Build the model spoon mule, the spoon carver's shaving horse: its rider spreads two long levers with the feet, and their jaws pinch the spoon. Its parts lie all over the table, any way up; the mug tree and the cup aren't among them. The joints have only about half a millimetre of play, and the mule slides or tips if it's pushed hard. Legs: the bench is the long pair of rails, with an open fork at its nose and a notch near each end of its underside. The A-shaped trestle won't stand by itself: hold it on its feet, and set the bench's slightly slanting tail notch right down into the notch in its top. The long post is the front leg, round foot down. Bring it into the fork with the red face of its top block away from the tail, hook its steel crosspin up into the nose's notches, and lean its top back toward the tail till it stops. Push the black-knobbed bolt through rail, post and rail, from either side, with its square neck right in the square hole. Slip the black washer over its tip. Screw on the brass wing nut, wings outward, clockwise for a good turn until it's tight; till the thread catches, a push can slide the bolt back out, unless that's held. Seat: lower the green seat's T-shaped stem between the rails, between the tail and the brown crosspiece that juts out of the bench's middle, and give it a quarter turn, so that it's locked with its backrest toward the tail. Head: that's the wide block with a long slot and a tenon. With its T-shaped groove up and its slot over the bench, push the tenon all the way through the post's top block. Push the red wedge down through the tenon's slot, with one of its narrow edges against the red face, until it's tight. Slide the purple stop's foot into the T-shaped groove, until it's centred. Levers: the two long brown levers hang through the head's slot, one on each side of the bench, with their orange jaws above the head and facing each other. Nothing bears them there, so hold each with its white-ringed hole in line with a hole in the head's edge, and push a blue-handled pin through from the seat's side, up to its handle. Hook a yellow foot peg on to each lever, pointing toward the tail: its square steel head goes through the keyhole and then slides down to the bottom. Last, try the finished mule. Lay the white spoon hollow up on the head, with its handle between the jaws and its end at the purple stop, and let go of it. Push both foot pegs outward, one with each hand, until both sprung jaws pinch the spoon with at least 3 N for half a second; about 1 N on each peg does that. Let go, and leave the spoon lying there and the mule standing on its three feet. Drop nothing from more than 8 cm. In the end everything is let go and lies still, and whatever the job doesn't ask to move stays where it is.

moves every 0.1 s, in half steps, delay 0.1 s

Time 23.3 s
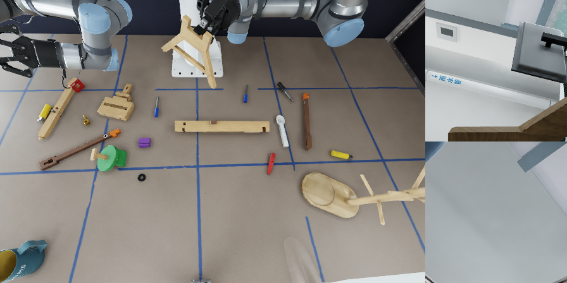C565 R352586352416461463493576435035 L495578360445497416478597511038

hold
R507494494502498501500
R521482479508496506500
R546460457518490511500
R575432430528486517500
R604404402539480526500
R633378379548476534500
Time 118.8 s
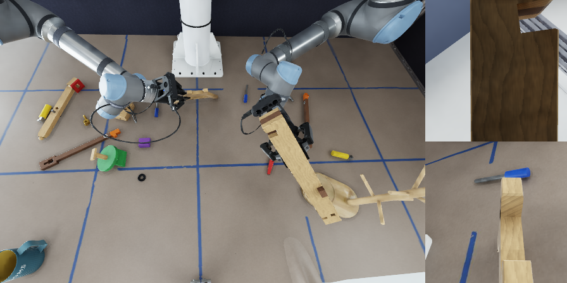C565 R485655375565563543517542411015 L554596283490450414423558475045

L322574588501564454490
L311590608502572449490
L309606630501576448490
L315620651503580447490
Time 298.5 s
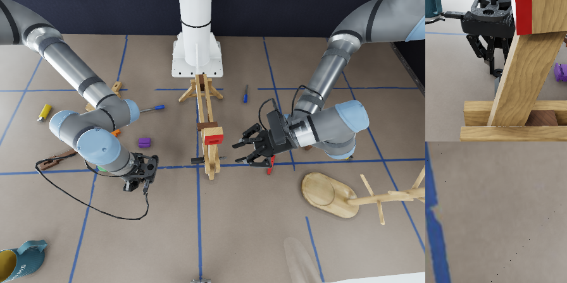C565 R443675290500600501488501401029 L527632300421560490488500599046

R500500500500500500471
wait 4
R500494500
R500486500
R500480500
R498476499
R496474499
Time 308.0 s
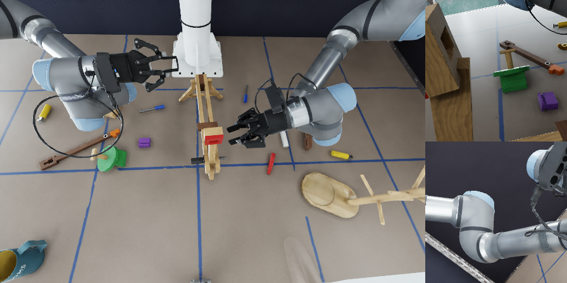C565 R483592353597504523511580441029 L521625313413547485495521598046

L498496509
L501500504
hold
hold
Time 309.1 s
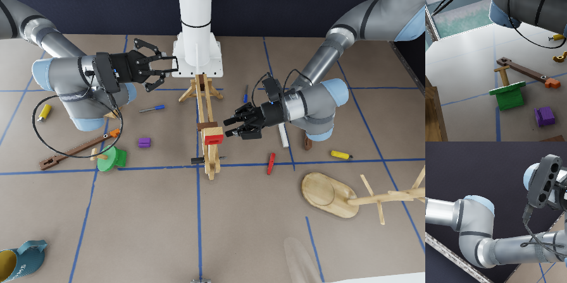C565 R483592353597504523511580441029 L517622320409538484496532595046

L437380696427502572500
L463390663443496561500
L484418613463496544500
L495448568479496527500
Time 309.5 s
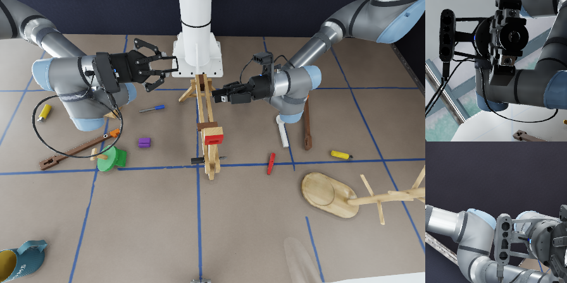C565 R483592353597504523511580441029 L508610342402507479486556582046

L500472535489498514500
L501484516494498508500
L500492508
L499496504
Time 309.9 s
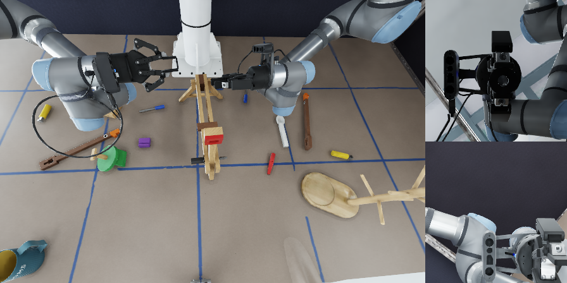C565 R483592353597504523511580441029 L508606348403497478480560578046

hold
hold
hold
hold
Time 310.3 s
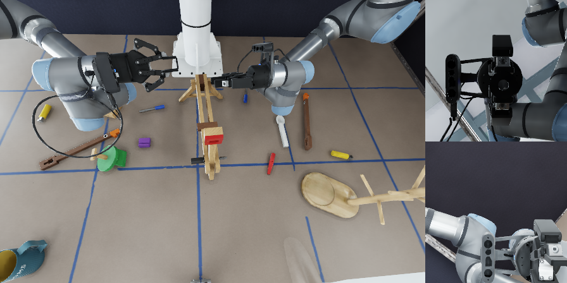C565 R483592353597504523511580441029 L508605349403496477479560577046

hold
L465486500
L392450509
L323412521
L308398528
L347416525
L401442517
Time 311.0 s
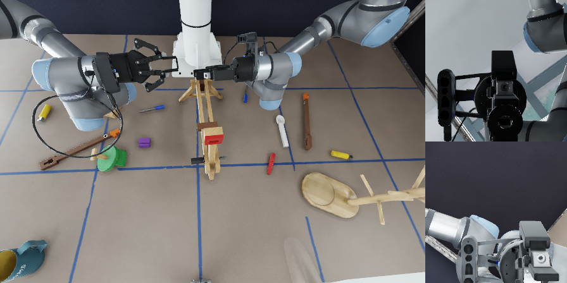C565 R483592353597504523511580441029 L491598351403496477480560577046

L445466510
L473482506
L487490504
L494494502
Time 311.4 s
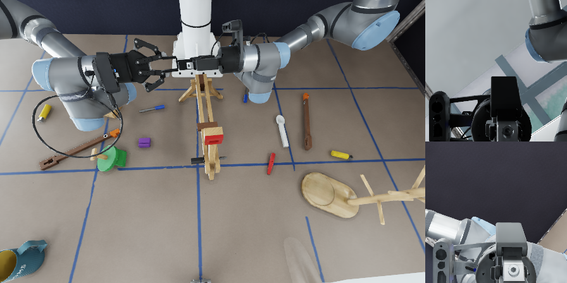C565 R483592353597504523511580441029 L482593352403496477480560577046

L496496501
hold
hold
hold
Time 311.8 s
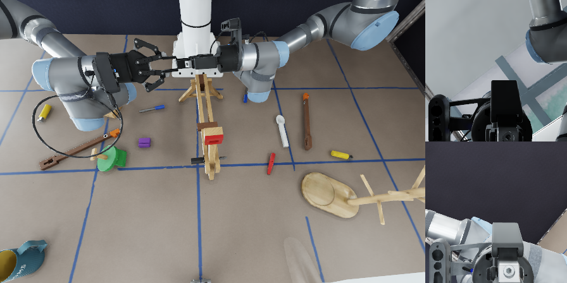C565 R483592353597504523511580441029 L481592352403496477480560577046

hold
L502502499500500500460
L502502499500500500460
L502502499500500500460
hold
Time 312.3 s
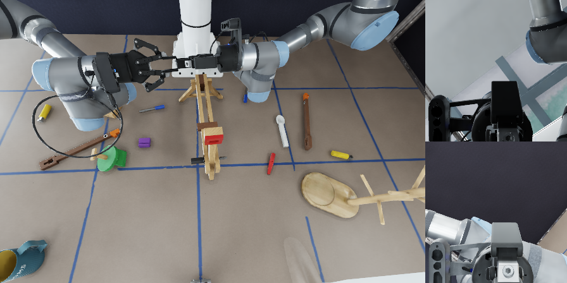C565 R483592353597504523511580441029 L481592352403496477479560577042

L502502499500500500462
L502502499500500500471
L502502499500500500471
L502502499500500500471
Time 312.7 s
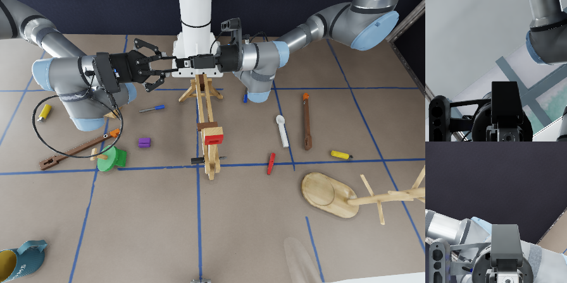C565 R483592353597504523511580441029 L482592352403495478479560577030

hold
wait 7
R499498498500500500516
R499498498500500500516
R499498498500500500516
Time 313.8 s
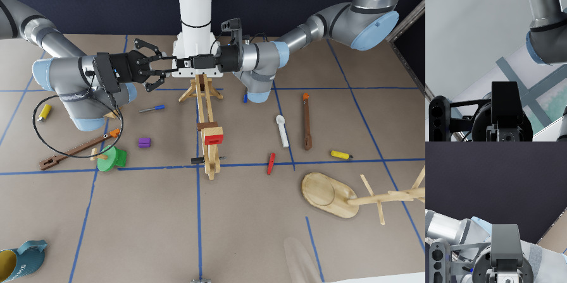C565 R483592353597504523511580441029 L482592353403495478479560577030

R499498498500502500516
R499498498500502500510
hold
hold
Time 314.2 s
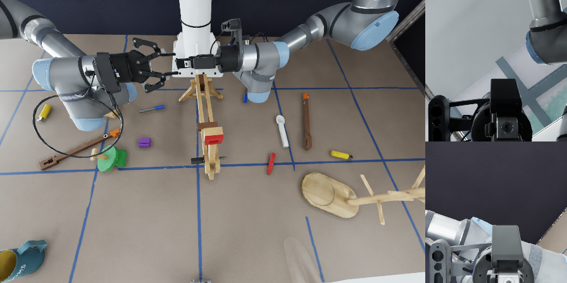C565 R483592353597504523511580441045 L482592352403495478479560577030

hold
hold
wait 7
R457500490
R379496471
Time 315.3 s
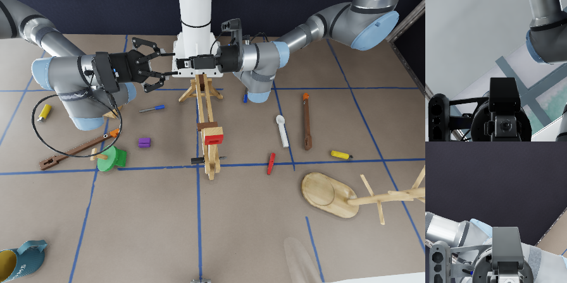C565 R483592352597504522510580441045 L482592352403496478479560577029

R337496463
R354496464
R395496475
R437498485
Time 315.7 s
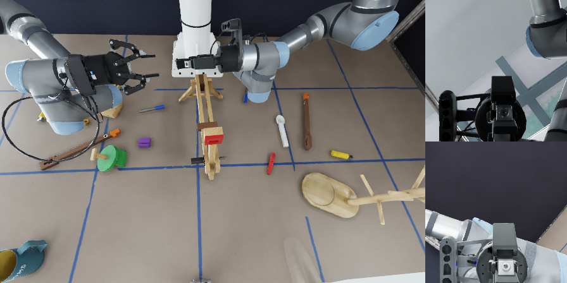C565 R468591349597504522511580441045 L482592352403496477479560577029

R469498493
R484500496
R493500496
R495500497
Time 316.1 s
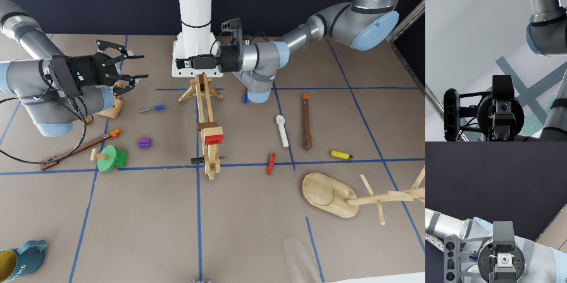C565 R463591348597504522510580441045 L482592352403496478479560577029

hold
hold
hold
hold
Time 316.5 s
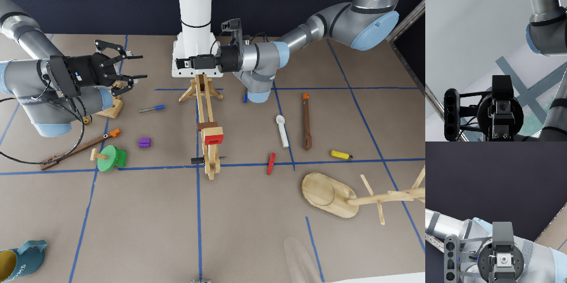C565 R462591348597504522510580441045 L482592352403496478479560577029

hold
R505502496
R515508487499502504500
R529520471497506509500
R544532451495508518500
R559548430493512527500
R570562412491516534500
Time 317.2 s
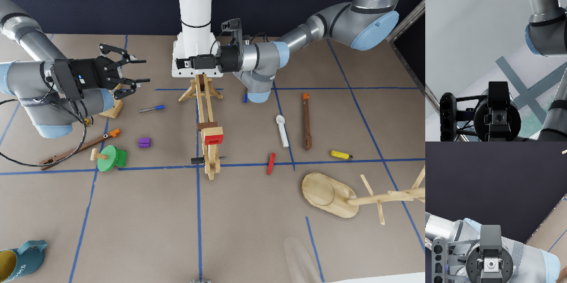C565 R464593345598506521507580440045 L482592352403496478479560577029

R577574396492518542500
R580586384491518548500
R578596377491518553500
R572604372492516557500
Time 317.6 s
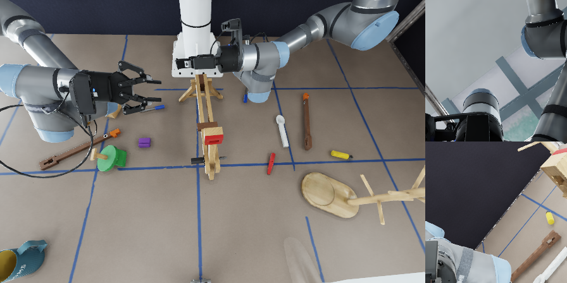C565 R474602333596524513488577438045 L482592352403496478479560577029

R566608370495514560500
R554610373497512561500
R543608379499510561500
R531604388501508560500
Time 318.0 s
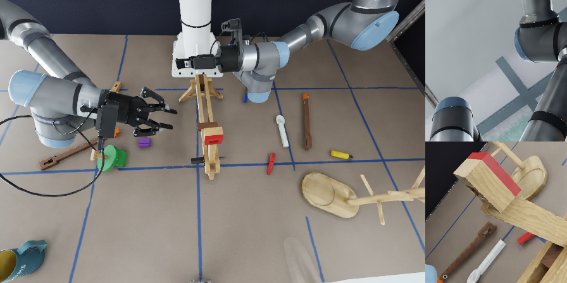C565 R482615317588548506466570437045 L482592352403496478479560577029

R522596399504506557500
R511588411505504553500
R505576425508502548500
R500564437509500543500
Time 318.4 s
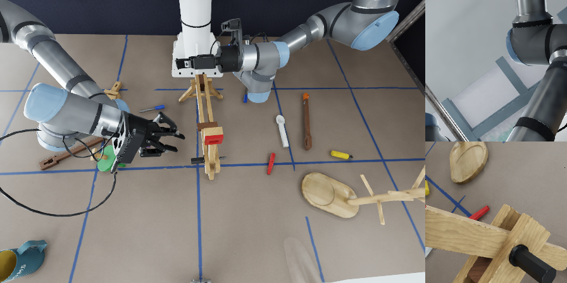C565 R485628305574567504448560439045 L482592352403496478479560577029

R496552451509500537500
R495540462509500529500
R496528474506500521500
R497516482504500513500
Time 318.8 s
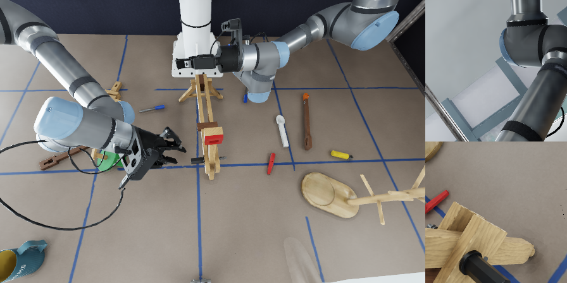C565 R485635298562578506439553441045 L482592352403496478479560577029

R499508490502500508500
R500502494
hold
hold
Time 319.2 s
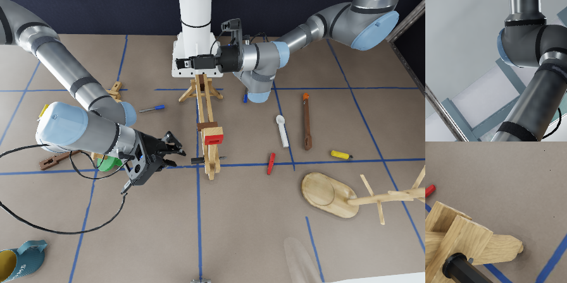C565 R484636297558581507436551442045 L482592352403496478479560577029

hold
hold
L505508488499496496490
L519530459496482487490
L545566414490464474490
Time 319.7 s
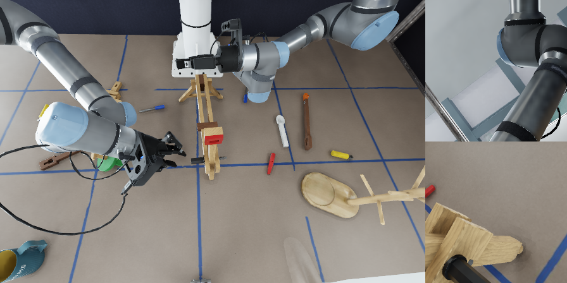C565 R485636296558581507436551442045 L482592352403496477479560577029

L583606367483444457490
L632644325474428439490
L615620355478440448490
L660638342472432433490
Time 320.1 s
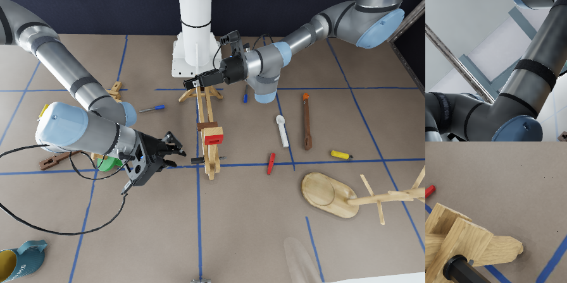C565 R485636296558581507436551442045 L490603338410508458474568569029

L700644338466428420490
L671616372472442433490
L708618371468438422490
L732610381468440414490
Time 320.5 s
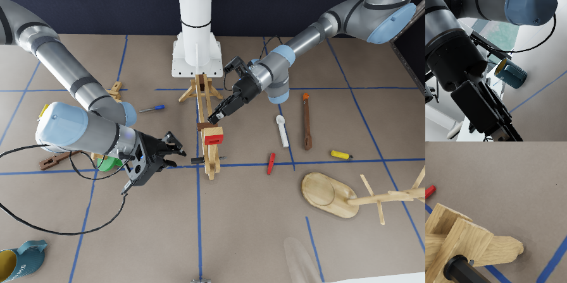C565 R485636296558581507436551442045 L510620320430525433479582553029

L688582411475454430490
L699572420474456426490
L684556437478462432490
L655542452481468443490
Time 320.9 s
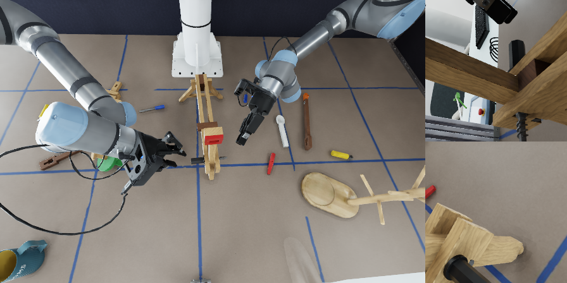C565 R485636296558581507436551442045 L534631307456534417497592540029

L611526467486478458490
L570514481493486475490
L537506491496492487490
L519502494498496494490
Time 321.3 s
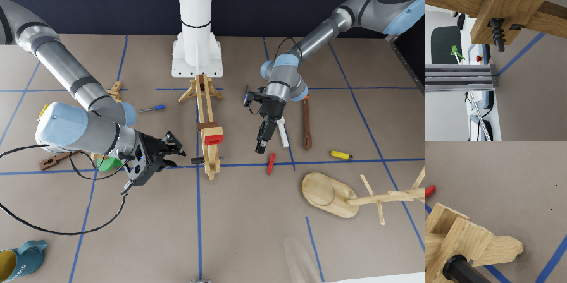C565 R485636296558581507436551442045 L549635303472536411511593534029

L510500497
L506500498
hold
hold
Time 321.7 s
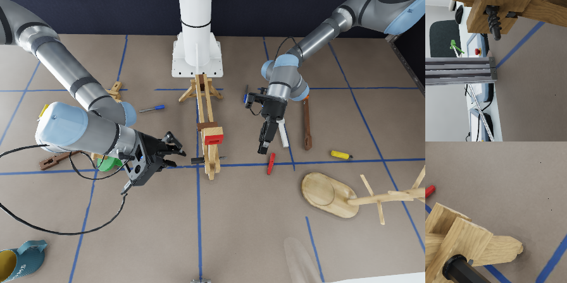C565 R484636296558581507436551442045 L550636302474536410512593534029

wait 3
L502498499499500498490
L514498492495496491490
L534498480492492481490
L559496466486486469490
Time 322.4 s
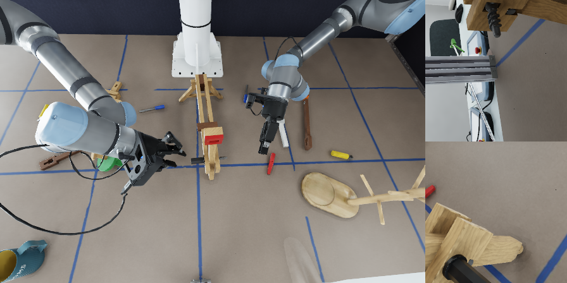C565 R485636296558581507436551442045 L551636302475536410513593533029

L584490454481480456490
L611484444474472441490
L632474440470466428490
L651460438468462414490
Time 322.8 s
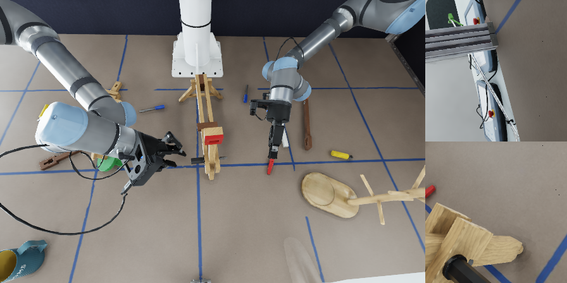C565 R485636296558581507436551442045 L560634297488532406526592528029

L664444443464458400490
L671426449464454387490
L672406459463452375490
L663386472464448367490
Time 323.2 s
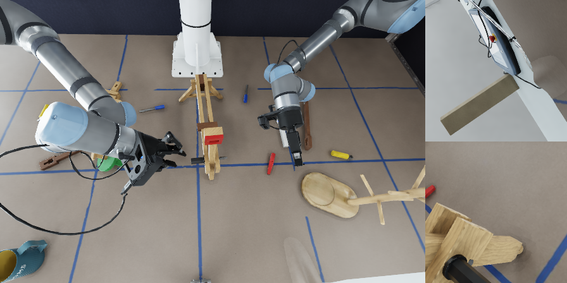C565 R485636296558581507436551442045 L579628289514517402557579522029

L648368485466446358490
L625354500466442351490
L596344513468440345490
L563342523469438340490
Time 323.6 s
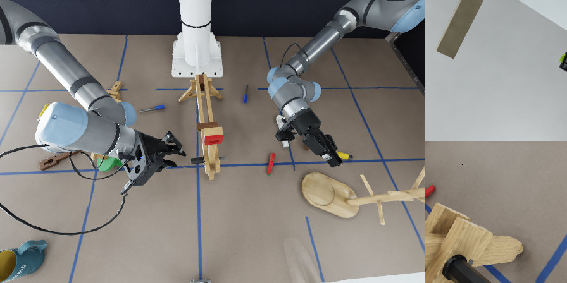C565 R485636296558581507436551442045 L598613287537487408587540529029

L526346532470438338490
L492356538470438338490
L458372540471438340490
L427394541470440344490
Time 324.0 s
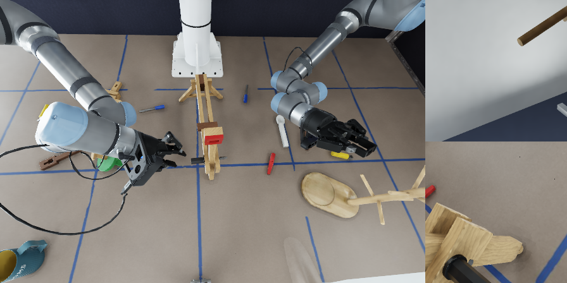C565 R485636296558581507436551442045 L604594290538449423585485551029

L403420537471442348490
L385448534471446354490
L376474531471450360490
L372500526469454369490
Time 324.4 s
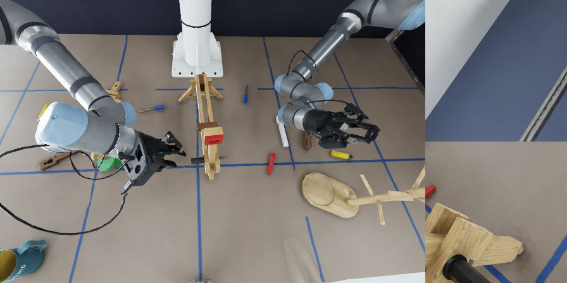C565 R485636296558581507436551442045 L595583295513423437547449572029

L375522521470460378490
L382540518473466389490
L392552515475472401490
L407558511478478413490
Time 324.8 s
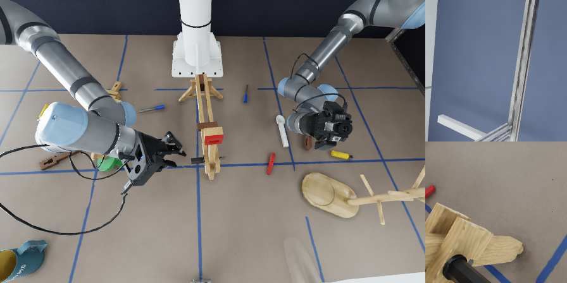C565 R485636296558581507436551442045 L580584298480418447504445583029

L423556508480482427490
L442550507485486442490
L457540504490490459490
L473526502493494475490
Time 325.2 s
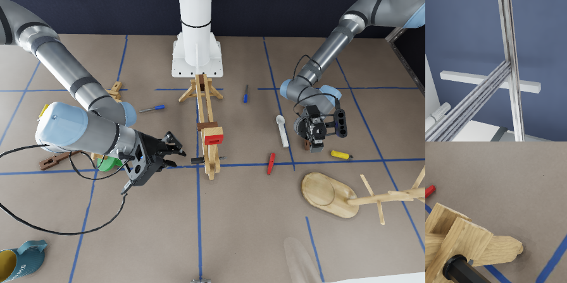C565 R485636296558581507436551442045 L570590299459423451480455587029

L485516500495498485490
L492510500498498492490
L496504499
L496502499
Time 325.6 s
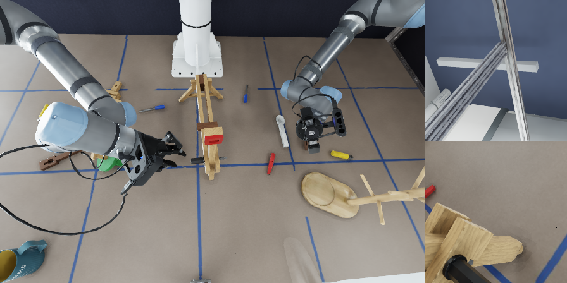C565 R485636296558581507436551442045 L568592300454426452475459588029

hold
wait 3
L492504500499500496490
L475512499494498485490
L447524497486496469490
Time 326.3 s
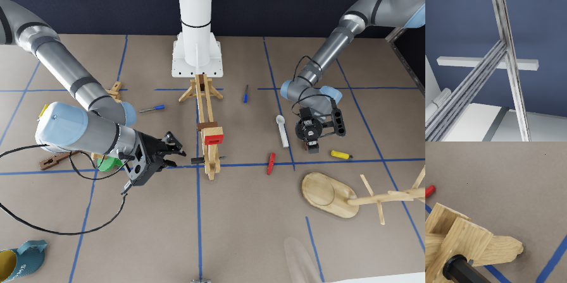C565 R485636296558581507436551442045 L567592300453426452475459588029

L415544494477494451490
L387564492467494432490
L364588492458494416490
L352610492451496404490
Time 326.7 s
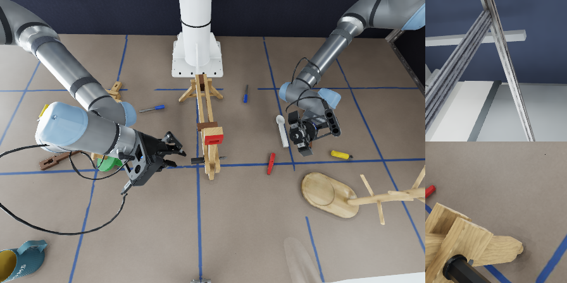C565 R485636296558581507436551442045 L558597299441432457466472590029

L352632492446500397490
L361648495443504394490
L377658499444510396490
L399658503446516401490
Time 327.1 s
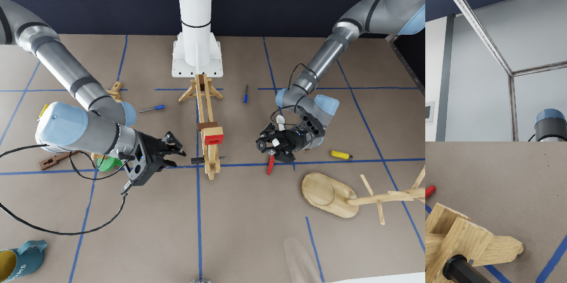C565 R485636296558581507436551442045 L539612298417454469461508592029

L421650507451520412490
L442634509456522423490
L463610509465520439490
L478580509476516455490
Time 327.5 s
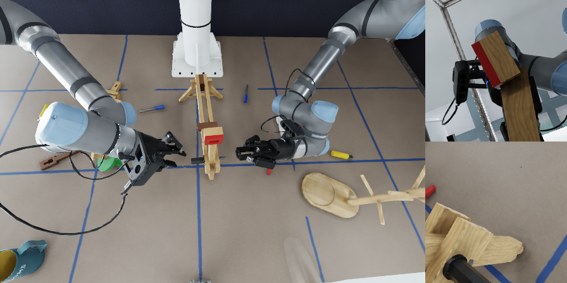C565 R485636296558581507436551442045 L528630299403484482477539589029

L489552505485512471490
L497528503491508484490
L500514500495504491490
L502506499
